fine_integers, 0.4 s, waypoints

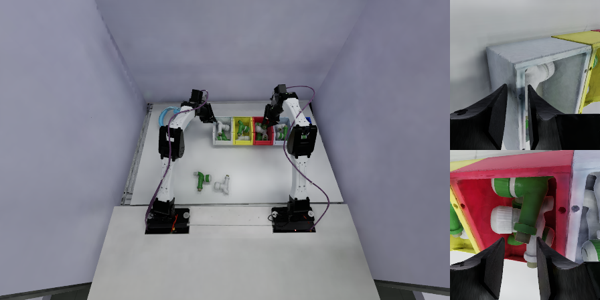R 503 -219 98, 28 26 -92, -14 -94 -31, 34. L 550 93 80, 45 -50 -74, -3 -84 54, 22. Camera -197 32 965, 52 -1 -86, -1 -100 0
50342,-21881,9805,-28151,2564,-3711,3438,55027,9292,7954,25026,1321,6046,2159

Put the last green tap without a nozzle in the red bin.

46990,-21905,17724,-28329,2703,-3527,5444,55090,9532,7732,25079,1385,6038,241
